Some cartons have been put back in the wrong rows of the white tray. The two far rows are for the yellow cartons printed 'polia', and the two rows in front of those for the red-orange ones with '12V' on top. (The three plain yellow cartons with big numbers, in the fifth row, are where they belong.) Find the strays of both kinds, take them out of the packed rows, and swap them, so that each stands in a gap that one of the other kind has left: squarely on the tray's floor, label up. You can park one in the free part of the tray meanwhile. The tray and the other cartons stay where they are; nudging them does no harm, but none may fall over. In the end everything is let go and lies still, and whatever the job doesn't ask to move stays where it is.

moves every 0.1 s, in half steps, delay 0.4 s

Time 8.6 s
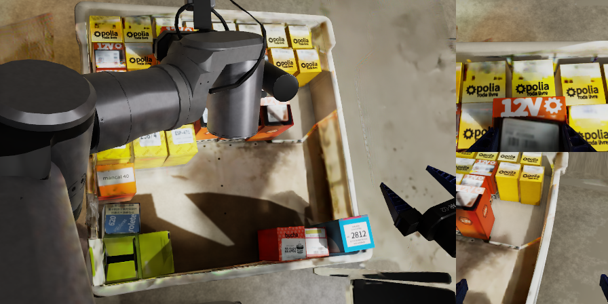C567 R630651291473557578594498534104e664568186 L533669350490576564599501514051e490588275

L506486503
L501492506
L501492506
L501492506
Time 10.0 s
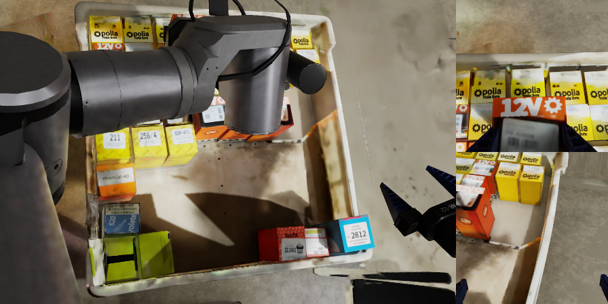C567 R630651291473557578594498534104e664568186 L536658348491576565599500513051e487584277

L610514327498510500500e561528491
L596500324500512500500e564528487
L569490349502510498500e556522486
L539490404502506498500e537514490
L513498459e515506496
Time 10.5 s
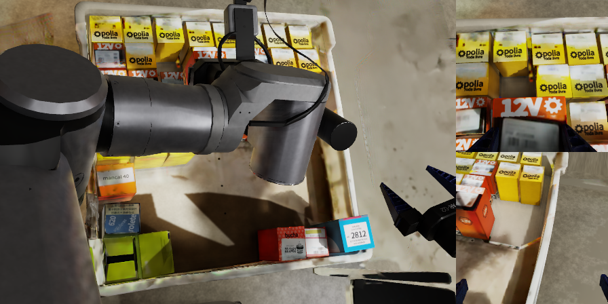C567 R630651291473557578594498534104e664568186 L551660325491576564599501512050e494587276

L501500492
hold
hold
hold
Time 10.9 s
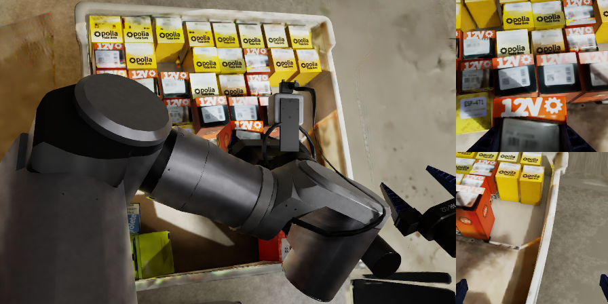C567 R630651291473557578594498534104e664568186 L560658304495576565600500508050e502590274

L498532498
L498562498
L494570497
L496568500
L496572500
L494558497
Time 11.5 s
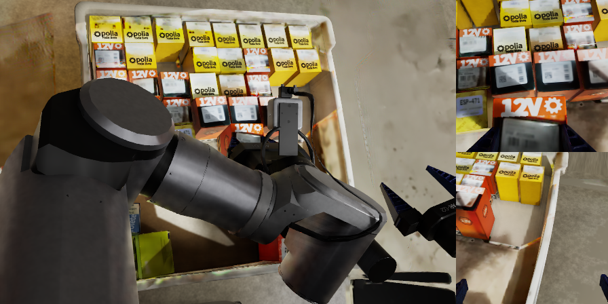C567 R630651291473557578594498534104e664568186 L561664304496576565600499508050e503592272

L494556499
L498566500
L494558497
L494538499
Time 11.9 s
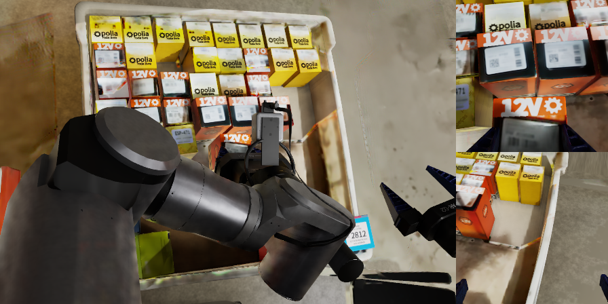C567 R630651291473557578594498534104e664568186 L560677304495576565600500508050e505597268

L496526500
L498516498500500500521e496518479
L498506498500500500521e494518481
L494506497498498500512
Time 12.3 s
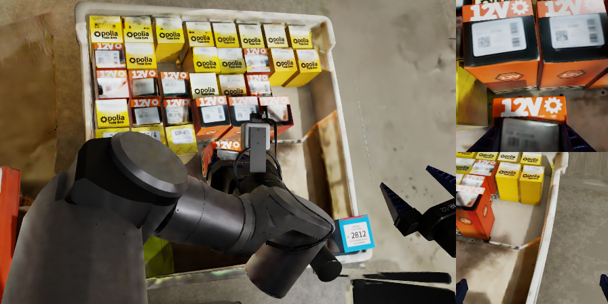C567 R630651291473557578594498534104e664568186 L560688304495576565600500508050e507600264

L494504499
L496496498
L496488498
L498476498
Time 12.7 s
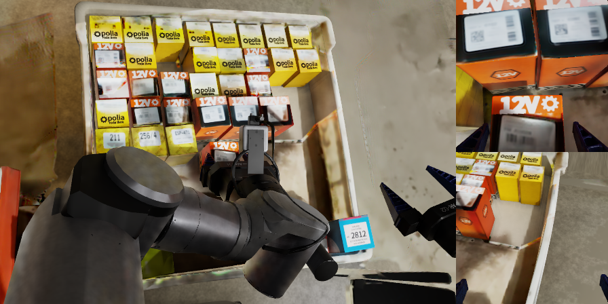C567 R630651291473557578594498534104e664568186 L561689304496575566600499507069e507602262

L500468500
L479452504
L459440507e444484518
L452438511e438480517
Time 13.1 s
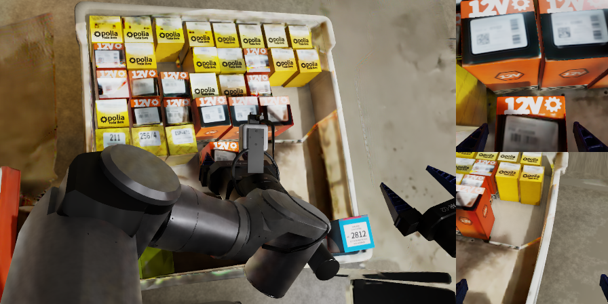C567 R630651291473557578594498534104e664568186 L560686304495576565600500508070e504601263

L457438507
L455436509
L455436509
L475462505
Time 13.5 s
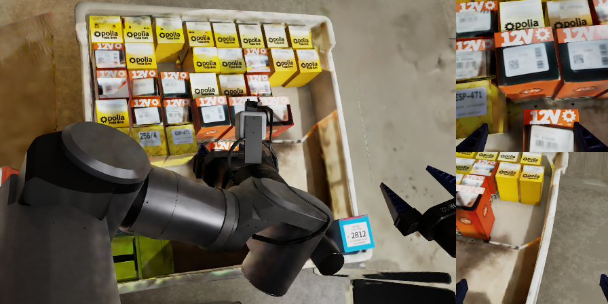C567 R630651291473557578594498534104e664568186 L553675305495576565600500508070e496598267

L496490500
L500502496
hold
hold
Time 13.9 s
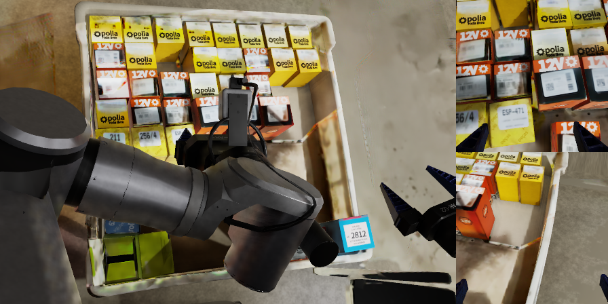C567 R630651291473557578594498534104e664568186 L545664307495575565600500508070e487593270

hold
L492512503498498500500e489508491
L466536516493496495500e457522467
L422562533491492491500e419532436
L371576540493490495500e399530412
L339578532496494504500e401522400
L339562520499496508500e418510408
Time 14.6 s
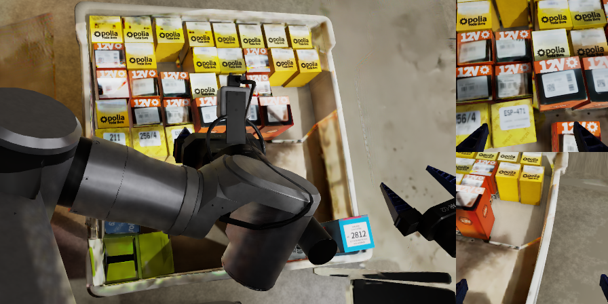C567 R630651291473557578594498534104e664568186 L543667309497577563600498508070e481594266

L385540505499496506500e449502438
L450516500e479500475
L490502501
hold
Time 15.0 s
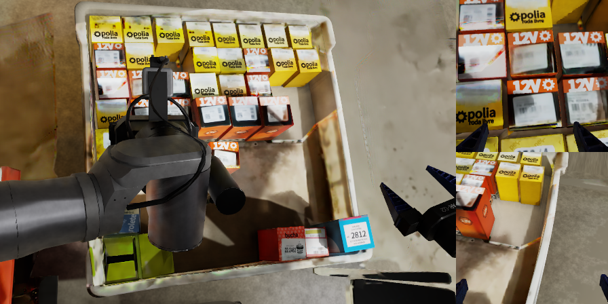C567 R630651291473557578594498534104e664568186 L514681316495579561599499510070e465599252

hold
hold
L497500510500500502487
L496502518500500502487
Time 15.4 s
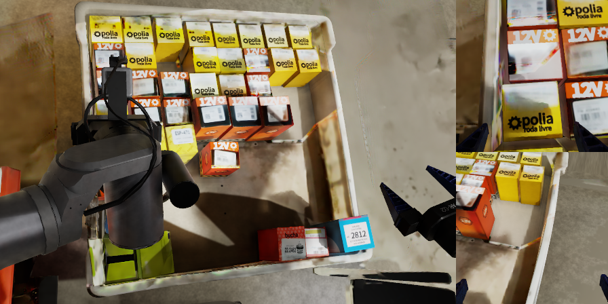C567 R630651291473557578594498534104e664568186 L508683315494579561599499511070e460599246

L498506522502500500492
L500510520
L498514514
L499516510
L500522504
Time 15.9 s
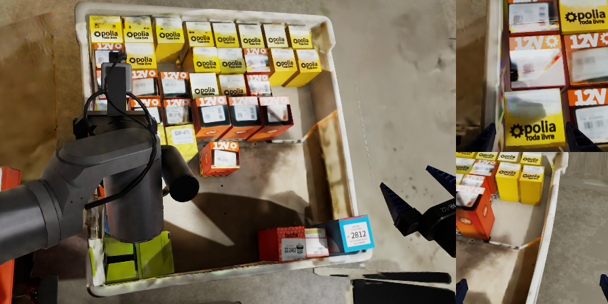C567 R630651291473557578594498534104e664568186 L507684318493579561599500511057e461599247

L502526502
L498528500
L494528497
L500518496498500500484
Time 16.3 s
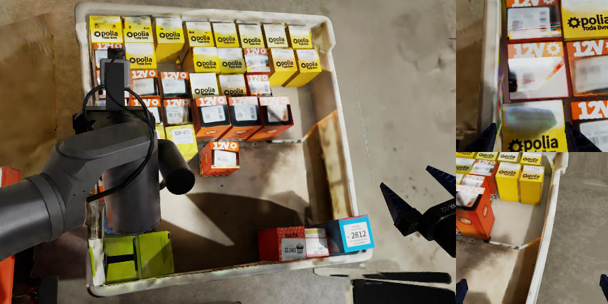C567 R630651291473557578594498534104e664568186 L507687321493579562599500511056e463600248

L505510493498500500484
L505506493498498500490
L505506493498498500492
L503500494498500500493
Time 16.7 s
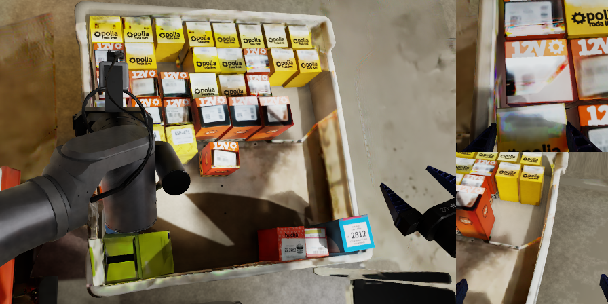C567 R630651291473557578594498534104e664568186 L507691322493578562599500511051e465601248

L503492494498500500493
L502464496
L504440500
L505428507
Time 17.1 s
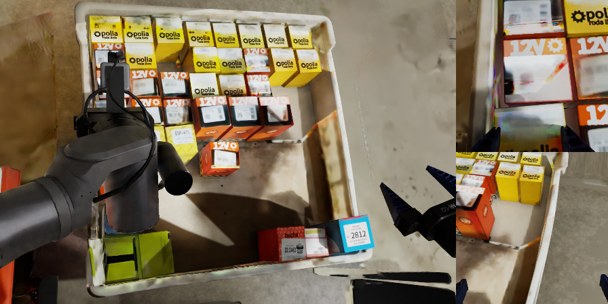C567 R630651291473557578594498534104e664568186 L507691321493578562599500512048e464601248

L507428505
L506428505
L506428505
L504428504
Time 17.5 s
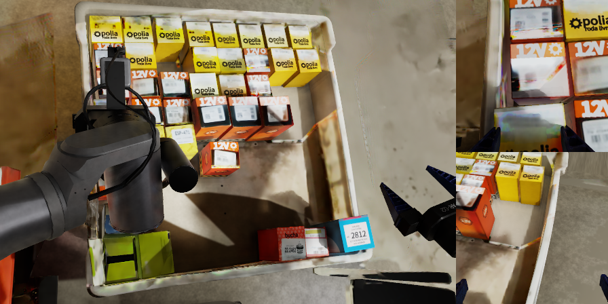C567 R630651291473557578594498534104e664568186 L507682320492579560599501512048e461598249

L506428505
L509450509
L511472511
L505490507
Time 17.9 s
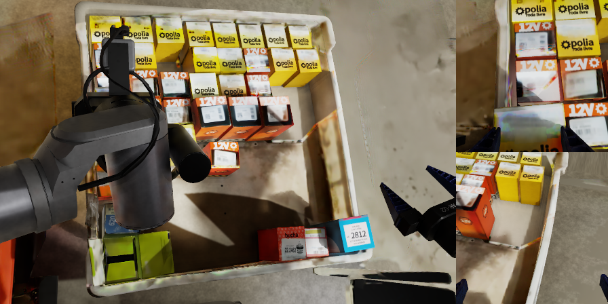C567 R630651291473557578594498534104e664568186 L507668320492579560599501512048e457593250

L506494505
L504496502
L504498502
L504498502
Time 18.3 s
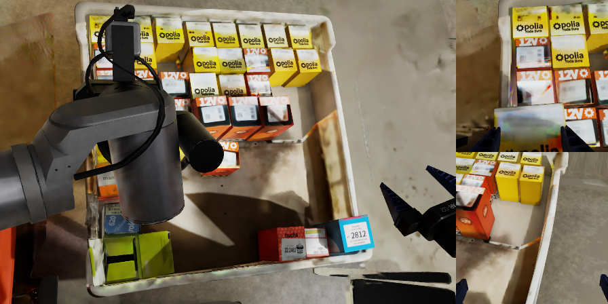C567 R630651291473557578594498534104e664568186 L507661321492579561599501512048e456590252

L504498502
L502498502
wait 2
L503500506e504500504
L514508522e516504516
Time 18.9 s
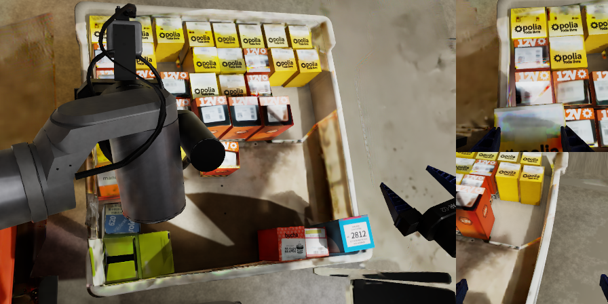C567 R630651291473557578594498534104e664568186 L508661321492579561599500512048e456590253

L526520539498500498490e533508530
L538526555e550510542
L547524568498498500504e565508550
L554522573e574504555
L556518573e581498551
L555514567e581494547
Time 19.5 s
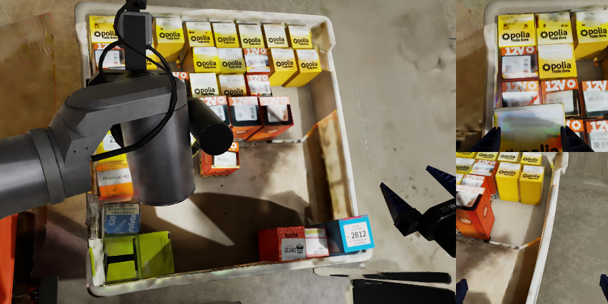C567 R630651291473557578594498534104e664568186 L512663327494579561599499511047e461591257

L554508560e578490541
L544502551502500504500e569488532
L532498538e552488522
L516500520e531492512
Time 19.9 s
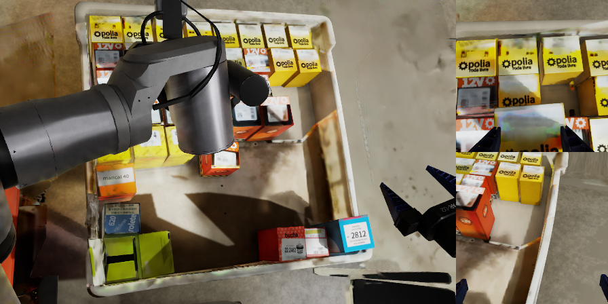C567 R630651291473557578594498534104e664568186 L527668343494580560599498512047e478592268

L503500506e511496505
hold
hold
hold
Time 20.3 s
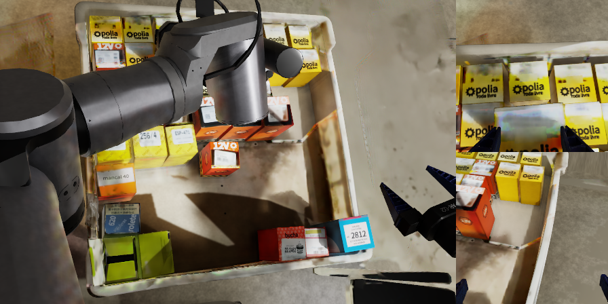C567 R630651291473557578594498534104e664568186 L535667351493579561599500511047e489590273

hold
L498532500
L498562500
L495576493
L493576495
L494574497
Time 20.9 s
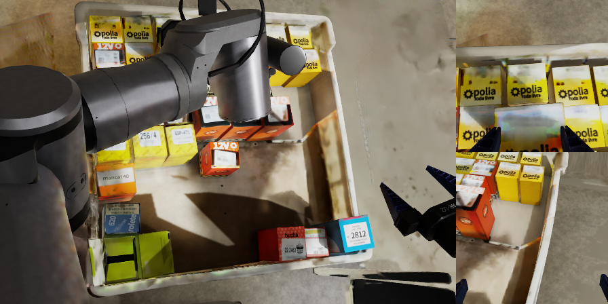C567 R630651291473557578594498534104e664568186 L535669352493579561599500511047e491591273

L494566497
L492546497
L492532497
L494518497500498500514
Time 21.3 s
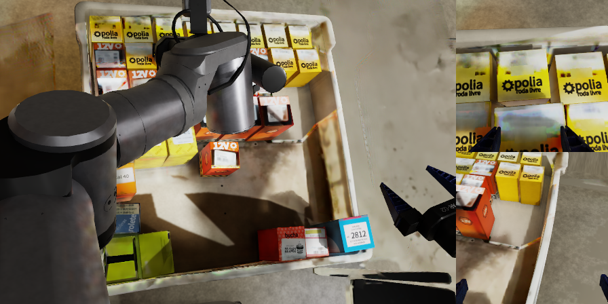C567 R630651291473557578594498534104e664568186 L535684352494579561599499511047e498595270

L496506498500500500510
L496504498
L498504496
L498496496
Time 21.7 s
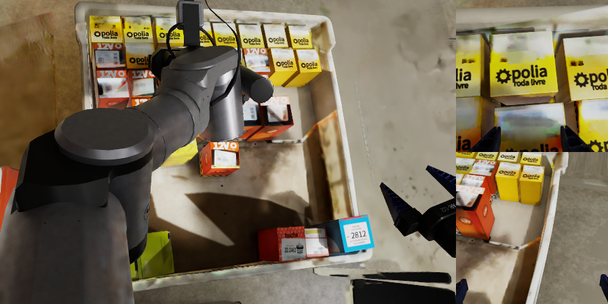C567 R630651291473557578594498534104e664568186 L535691352493579561599499512052e504597269

L498488496
L500476498e478484514
L500468498e474480517
L494468499502502502513
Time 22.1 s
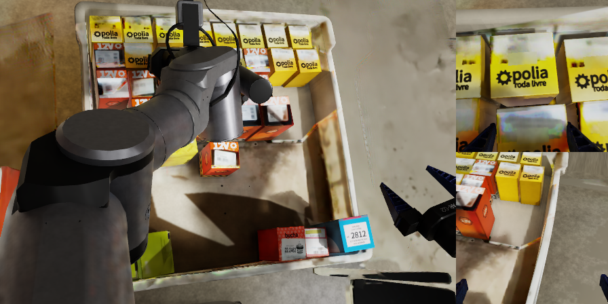C567 R630651291473557578594498534104e664568186 L535690352493579561599500511057e503596269

L489476495500500500513
L491488495500500500507
L498498498
hold
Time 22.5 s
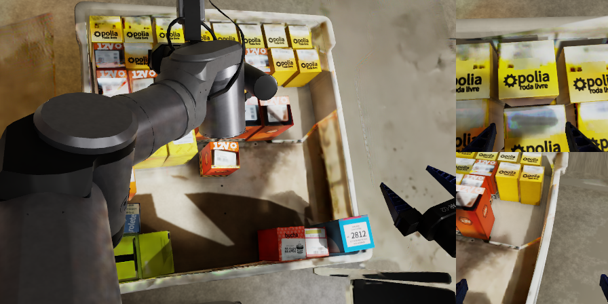C567 R630651291473557578594498534104e664568186 L534685351493579561599500512063e498594271

hold
hold
L485504492496500500500e486502496
L444510482488496499500e455506489
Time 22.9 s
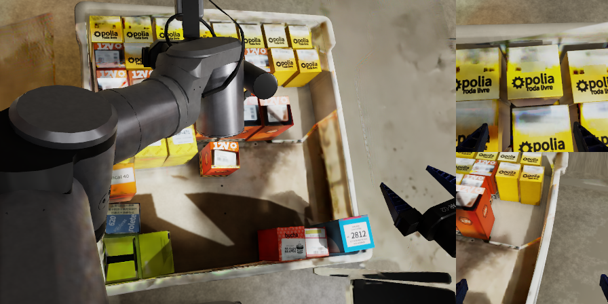C567 R630651291473557578594498534104e664568186 L533683351493579561599500512069e493593271

L399512470482492498500e422508477
L379504466482492496500e405508465
L391492469486494496500e414504462
L428488480492496497500e443500473
L475494491e477500489
hold
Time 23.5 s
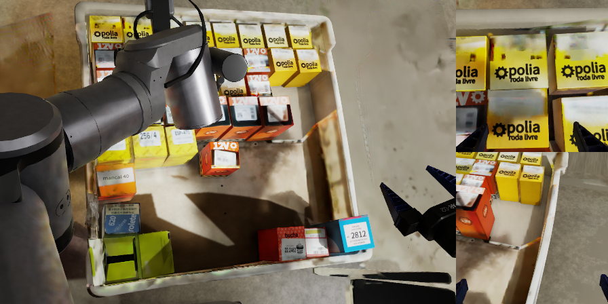C567 R630651291473557578594498534104e664568186 L515684346492585552599501515069e483594268

hold
hold
hold
hold
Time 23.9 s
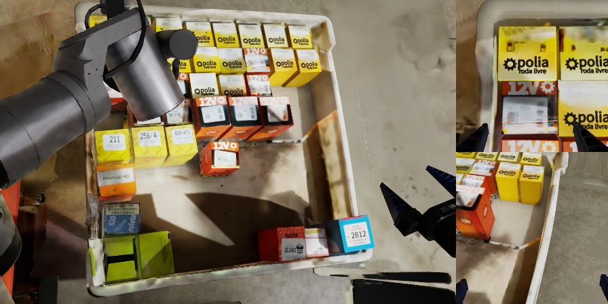C567 R630651291473557578594498534104e664568186 L505683344492587549599500516069e474594264

hold
L497500506500500500483
L495502509500500500483
L495502511500498500490
L497502512
L497502512
L497502510
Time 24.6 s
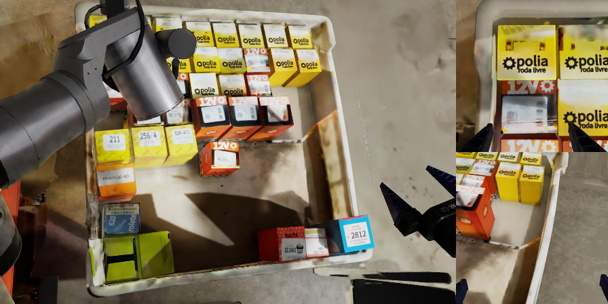C567 R630651291473557578594498534104e664568186 L505683344492587549599500516054e474594264

L499506510
L499508510
L497506508
L497508506
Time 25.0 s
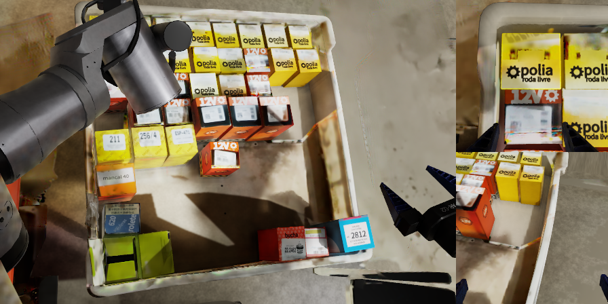C567 R630651291473557578594498534104e664568186 L504684346492587549599500517052e476594265

L500510504
L500510502
L500510502
L500512502
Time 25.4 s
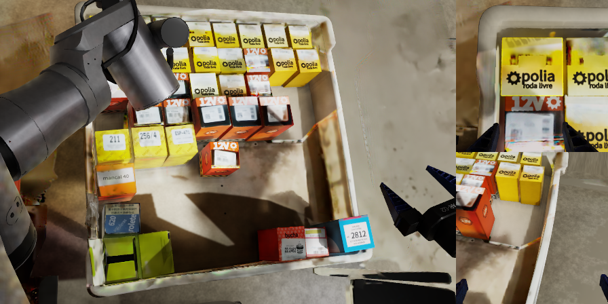C567 R630651291473557578594498534104e664568186 L504686347492587549599500517052e477594265

L500512502
L500512500
L500510500
L500510498
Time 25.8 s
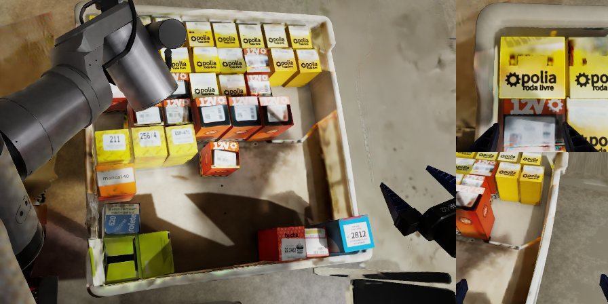C567 R630651291473557578594498534104e664568186 L504688347492587549599499517052e479595266

L500512496
L501514494
L501516492
L501512492
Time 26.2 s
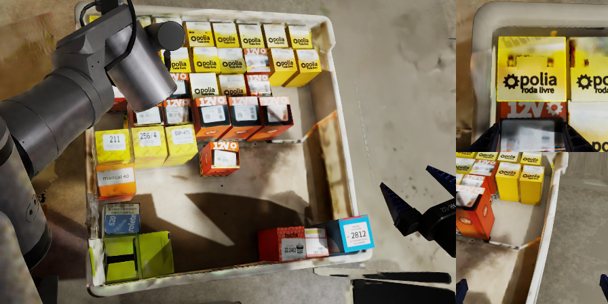C567 R630651291473557578594498534104e664568186 L504689348492587549598499517052e480595266

L500500500500500500500
hold
hold
hold
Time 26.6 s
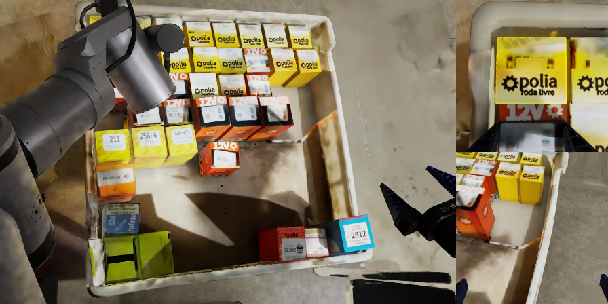C567 R630651291473557578594498534104e664568186 L504690348492586550599499517051e481596266

L504504498498500500510
L506504497498500502510
L507508495498502500506
L507512493
L505516491
L504518486
L508514487498500500480
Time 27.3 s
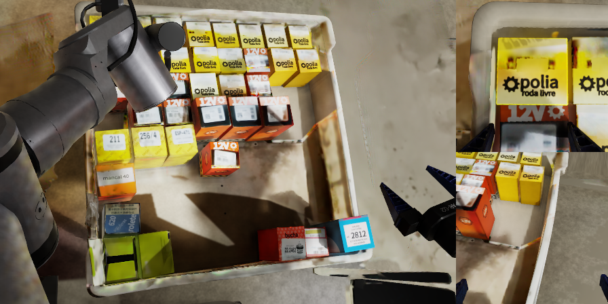C567 R630651291473557578594498534104e664568186 L504690349492586550599500517060e481596266

L507510493500500500479
L504504498500500500489
L502502498500500500493
L502496500500500500494
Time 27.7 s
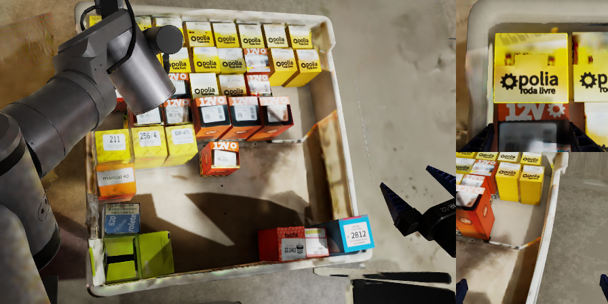C567 R630651291473557578594498534104e664568186 L504692347492587549599500517051e482596266

L502488504500500500494
L501460506500500500494
L499434508502500500504
L505424511
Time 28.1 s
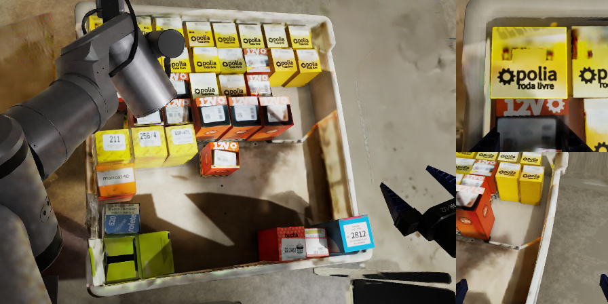C567 R630651291473557578594498534104e664568186 L504692347492587549599500517046e482596266

L507426507
L507424509
L505424509
L505424509
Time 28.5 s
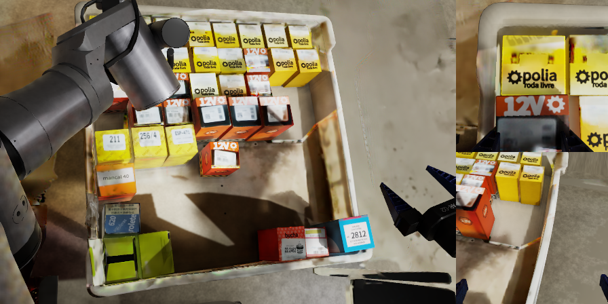C567 R630651291473557578594498534104e664568186 L504683347491587548598500518046e476593266

L503424506
L504448504
L504472500
L502488498
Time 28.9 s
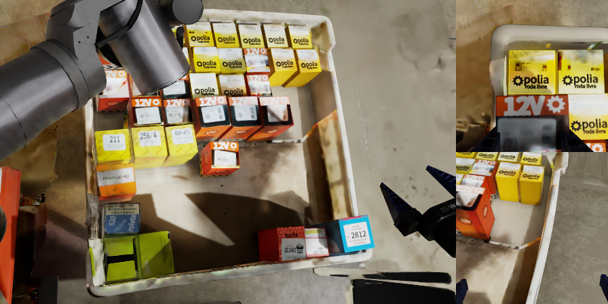C567 R630651291473557578594498534104e664568186 L504669347491587548598500517046e470589267

L500494502
L500496504
L500496504
L500496504
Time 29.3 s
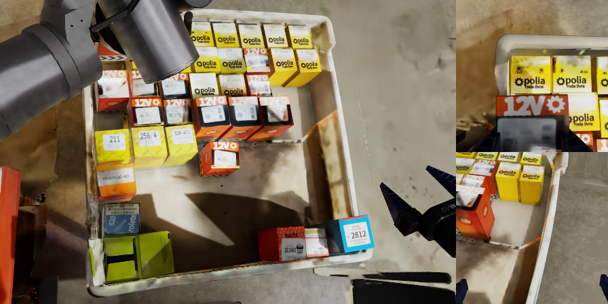C567 R630651291473557578594498534104e664568186 L505662346492587549599500517046e468586267

L500496504
L500496504
L500496502
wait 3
L499502490500502502500e496502496
L501510458e484510482
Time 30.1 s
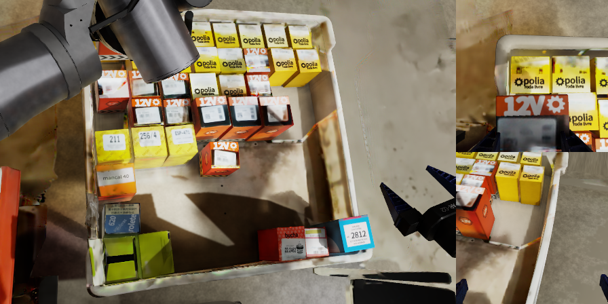C567 R630651291473557578594498534104e664568186 L505661347492587549599500517046e467586267

L505522418498502502500e470518462
L510526390e463522450
L515516385e462520447
L516508397498504498500e465514452
L514502431e478508467
L506502468e490504485
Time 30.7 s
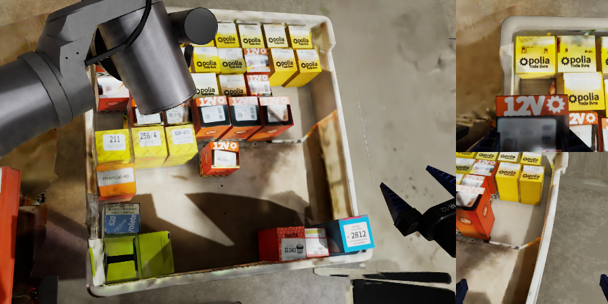C567 R630651291473557578594498534104e664568186 L505664333490586549599501517046e462588261

L501502492
L498502496
L500502496
L500502496
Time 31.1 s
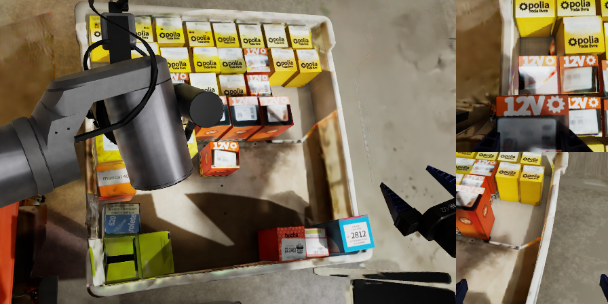C567 R630651291473557578594498534104e664568186 L507664319492587549599500515046e458590254

L500504496
hold
hold
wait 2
L502530502
